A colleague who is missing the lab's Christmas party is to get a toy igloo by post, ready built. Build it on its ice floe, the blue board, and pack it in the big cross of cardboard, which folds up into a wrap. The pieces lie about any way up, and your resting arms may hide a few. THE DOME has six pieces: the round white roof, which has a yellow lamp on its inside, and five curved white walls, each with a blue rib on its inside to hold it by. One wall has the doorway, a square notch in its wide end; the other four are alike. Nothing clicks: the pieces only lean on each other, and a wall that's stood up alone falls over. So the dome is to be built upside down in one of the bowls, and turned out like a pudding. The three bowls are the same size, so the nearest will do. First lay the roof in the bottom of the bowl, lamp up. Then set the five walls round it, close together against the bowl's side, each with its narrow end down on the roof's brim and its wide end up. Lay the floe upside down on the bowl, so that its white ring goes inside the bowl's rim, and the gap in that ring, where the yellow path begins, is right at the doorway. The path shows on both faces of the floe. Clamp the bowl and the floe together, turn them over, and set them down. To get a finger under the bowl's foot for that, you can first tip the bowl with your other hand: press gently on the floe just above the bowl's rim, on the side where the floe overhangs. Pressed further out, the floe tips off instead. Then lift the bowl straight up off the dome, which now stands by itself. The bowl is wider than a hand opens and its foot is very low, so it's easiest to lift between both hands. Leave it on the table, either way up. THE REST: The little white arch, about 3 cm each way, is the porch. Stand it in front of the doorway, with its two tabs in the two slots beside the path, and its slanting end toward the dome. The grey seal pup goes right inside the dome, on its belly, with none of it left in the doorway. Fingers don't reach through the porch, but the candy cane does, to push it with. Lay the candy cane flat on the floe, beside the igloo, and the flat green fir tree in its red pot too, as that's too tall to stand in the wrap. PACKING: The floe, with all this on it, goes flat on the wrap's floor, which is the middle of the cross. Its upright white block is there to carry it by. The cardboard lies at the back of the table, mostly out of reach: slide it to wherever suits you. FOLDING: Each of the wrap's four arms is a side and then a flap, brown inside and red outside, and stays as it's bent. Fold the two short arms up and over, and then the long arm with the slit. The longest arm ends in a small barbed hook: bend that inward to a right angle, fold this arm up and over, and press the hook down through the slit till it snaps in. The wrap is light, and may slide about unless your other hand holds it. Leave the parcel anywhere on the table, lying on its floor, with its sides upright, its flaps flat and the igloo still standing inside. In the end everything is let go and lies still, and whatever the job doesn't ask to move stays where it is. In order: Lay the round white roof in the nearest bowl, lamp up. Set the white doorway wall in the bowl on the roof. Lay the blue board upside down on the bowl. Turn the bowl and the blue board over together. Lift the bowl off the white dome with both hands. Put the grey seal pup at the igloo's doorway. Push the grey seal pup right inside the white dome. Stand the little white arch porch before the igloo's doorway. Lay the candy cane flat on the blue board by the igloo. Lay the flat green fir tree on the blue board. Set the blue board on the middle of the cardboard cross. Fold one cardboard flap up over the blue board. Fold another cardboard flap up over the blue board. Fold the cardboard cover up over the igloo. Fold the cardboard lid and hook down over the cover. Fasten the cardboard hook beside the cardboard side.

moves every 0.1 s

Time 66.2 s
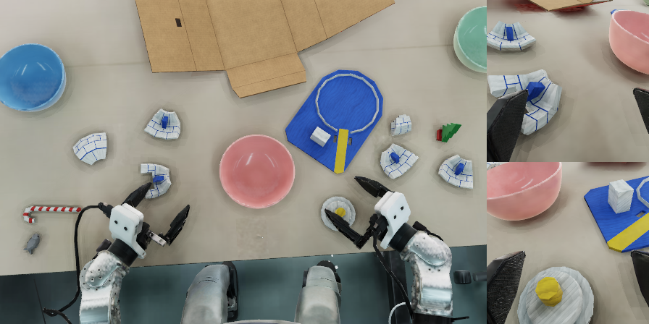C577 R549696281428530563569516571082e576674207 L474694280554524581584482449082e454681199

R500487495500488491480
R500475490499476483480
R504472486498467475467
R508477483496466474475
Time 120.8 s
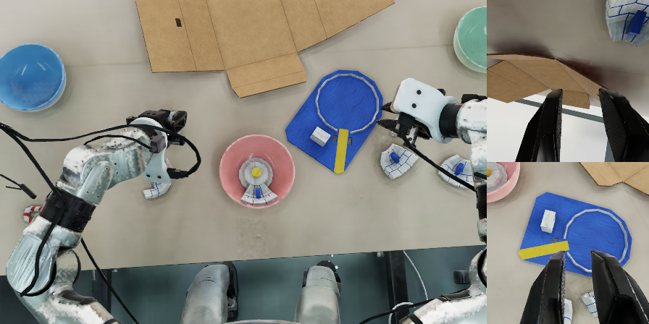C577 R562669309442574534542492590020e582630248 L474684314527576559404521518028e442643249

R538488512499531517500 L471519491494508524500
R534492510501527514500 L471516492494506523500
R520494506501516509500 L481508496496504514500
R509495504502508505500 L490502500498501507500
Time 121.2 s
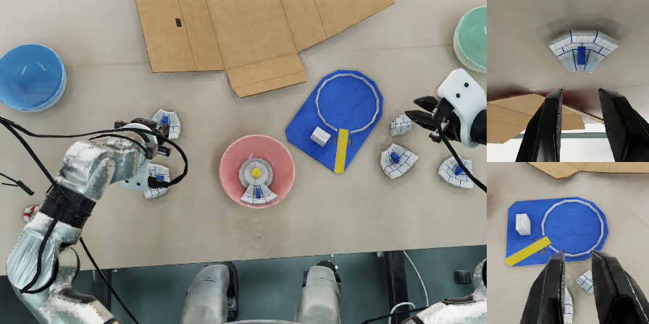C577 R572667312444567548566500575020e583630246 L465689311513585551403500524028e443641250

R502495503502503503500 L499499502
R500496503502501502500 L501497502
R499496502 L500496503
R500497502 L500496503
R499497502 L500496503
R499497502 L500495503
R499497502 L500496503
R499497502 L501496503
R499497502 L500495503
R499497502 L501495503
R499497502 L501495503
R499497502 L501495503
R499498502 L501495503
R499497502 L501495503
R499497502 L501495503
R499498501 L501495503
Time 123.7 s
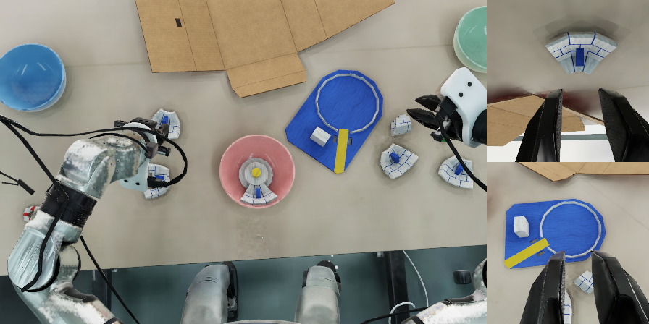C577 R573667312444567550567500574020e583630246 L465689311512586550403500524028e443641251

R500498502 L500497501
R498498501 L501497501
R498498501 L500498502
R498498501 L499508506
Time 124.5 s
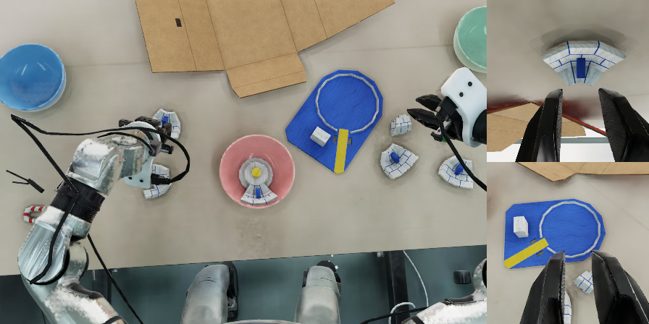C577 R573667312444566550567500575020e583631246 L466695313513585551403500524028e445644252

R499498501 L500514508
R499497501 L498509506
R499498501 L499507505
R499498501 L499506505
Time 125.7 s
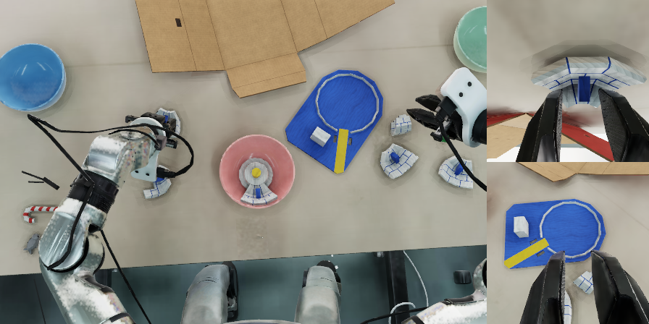C577 R573667312444566550567500575020e583631246 L466701317513585551403500524021e449647255

R499498501 L498502500500499502472
R499498501 L499501500500500501487
R499497501 L499501500500500501493
R500497501 L499501500500500500493
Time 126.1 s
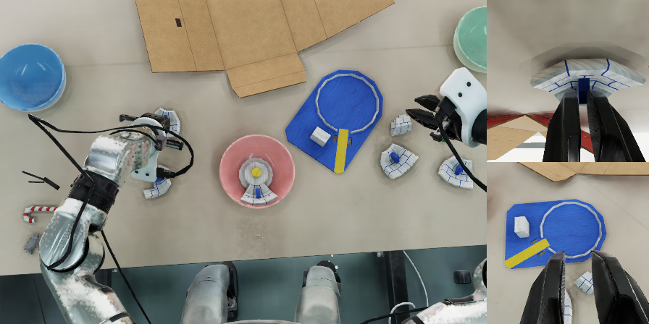C577 R572667312444566549566500575020e583630246 L466701317512585551403500524007e449647255

R500497501 L499500500500499501493
R500498502
R500498502
R500498502
R500498501
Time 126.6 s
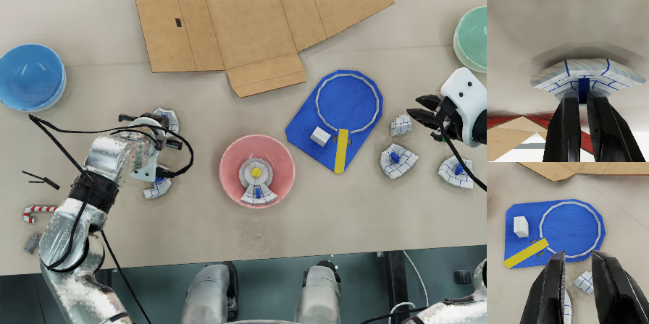C577 R573667312444566550567500575020e583630246 L465701317511585552403498523007e449647255

R499498501
R499498501
R499498501
R500497502
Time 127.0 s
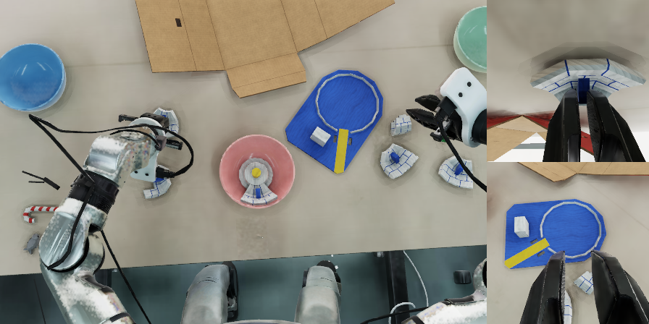C577 R573667312444566550566500575020e583630246 L465701317510585552403498523007e449647255

R500498502
R500498502
R499498501
R499498501
R499498501
R499498501
R499498501
R499498501
R499498501
R499498501
R499498501
R500498501
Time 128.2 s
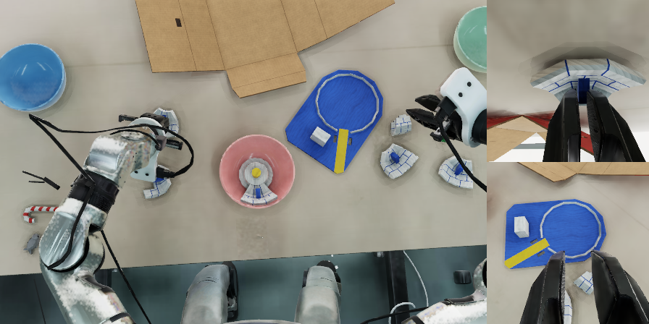C577 R573667312444566550566500575020e583630246 L465701317510585552403498522007e449647255

R500498501
R500497502
R500498502
R500498502
R499498501
R499498501
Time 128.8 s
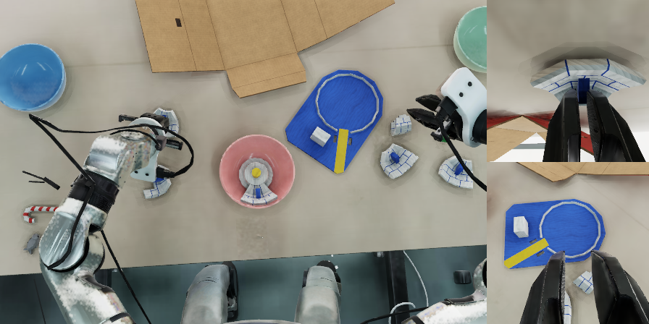C577 R573667312444566550566500575020e583630246 L465701317510585551403498522007e449647255

R499498501 L500491500
R500498501 L500481500
R500498501 L507464502502502495493
R500498501 L512452504505504490493
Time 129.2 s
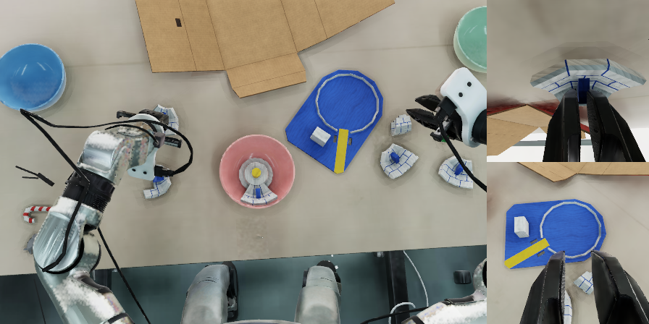C577 R573667312444566550566500575020e583630246 L467694317513585551403500524007e448644255

R500498501 L528444503506506479493
R500498501 L541440501505507470493
R500498501 L545444500500503466493
R500498501 L541450498495498466493
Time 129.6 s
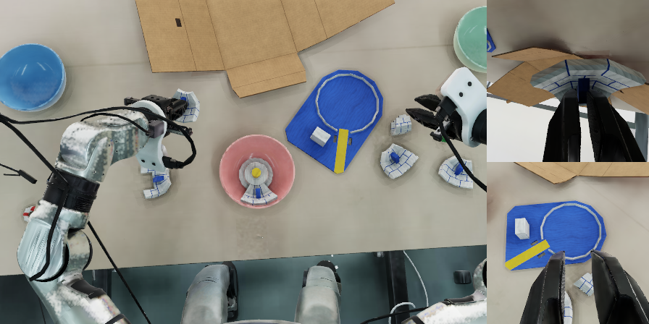C577 R572667313444566550566500575020e583631246 L480677318541575552409529530007e447639254

L531463497490492473493
L525472496487490478493
L519480495486489484493
L514485495486488487493
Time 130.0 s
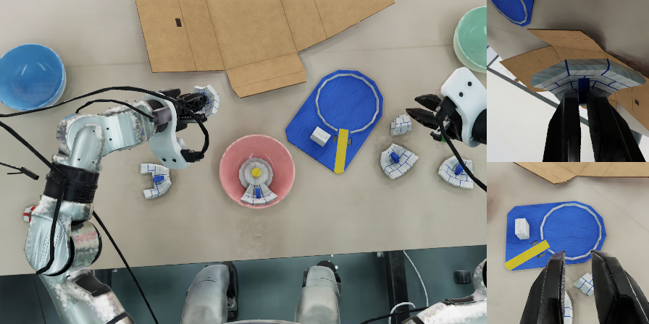C577 R572666313444566550566500575020e583631246 L488670316552572547416552513007e450638256

L513489494486487490493
L513492495485486491493
L513497492483485492493
L513499491482484493493
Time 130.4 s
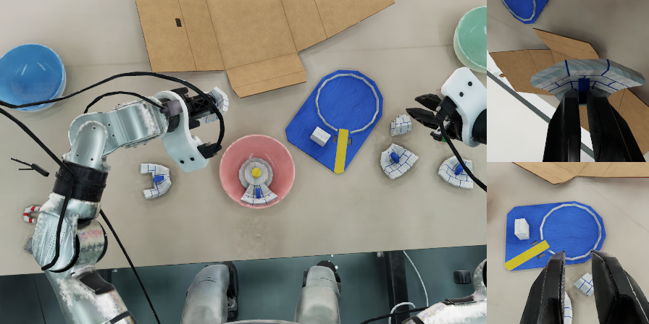C577 R572666313444566550567500575020e583631246 L492669313550576542420559488007e451640257

L513502489480483494493
L514503488479482495493
L512505487478481495493
L511507486478481496493
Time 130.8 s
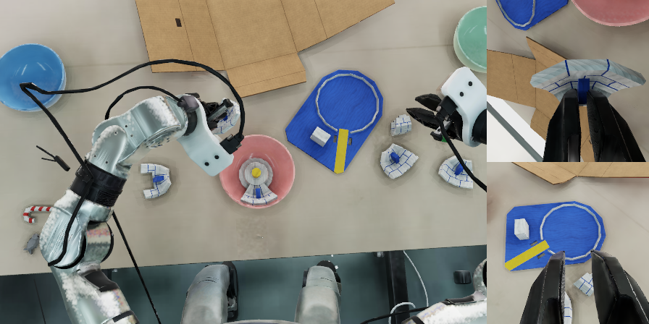C577 R572666313444566550567500574020e583630246 L497671308545583532428555458007e453642258

L511508485478481497493
L511509485478481497493
L510510484478482498493
L510512484478483498493
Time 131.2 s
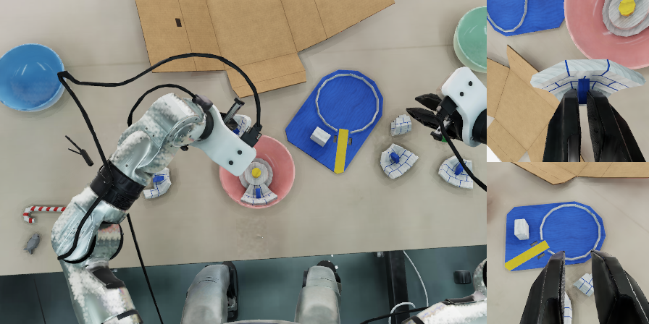C577 R572666313444565550567500574020e583630246 L502674303542589519441543432007e455643259

L509512484479484498493
L509511484479484498493
L508511484480485499493e506496503
L508511484480486498493e506495502
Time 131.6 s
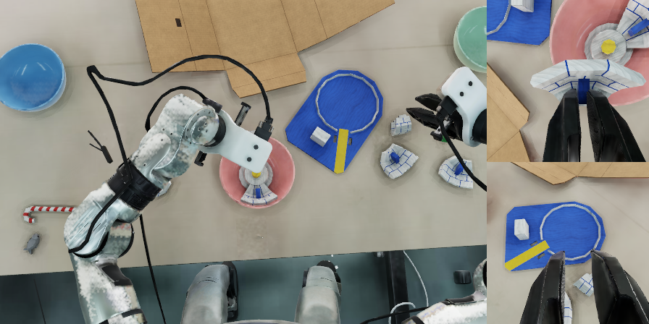C577 R572666313444565550567500574020e583630246 L506678297542591504455525414007e459644261

L507511485481487498493
L508511486482487498493
L508511486483488498493
L506512486482488498493
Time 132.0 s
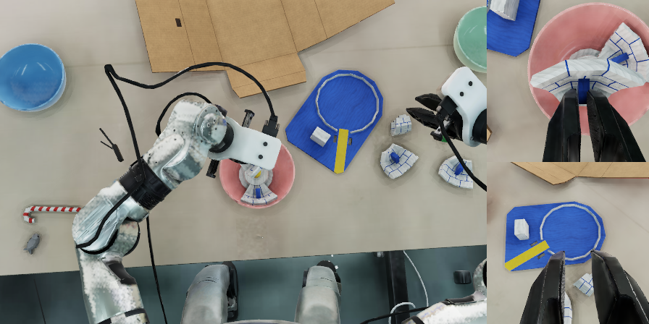C577 R572666313444565550567500574020e583630246 L510682292545589491468507405007e461645261

L503508491488492498493
L501503497494495499493
hold
hold
